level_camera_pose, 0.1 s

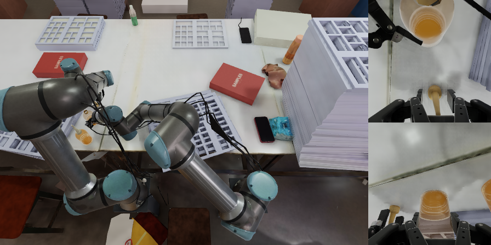R -536 929 576, -69 64 32, -42 0 -91, 59. L -554 954 700, 0 100 0, -100 0 1, 48. Camera 984, -1 86 51, 100 1 0
R366732394431564532458500409059 L362738425500600500400500501048

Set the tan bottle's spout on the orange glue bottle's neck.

R366732394431564532458500409020 L362739425500600500400500501048
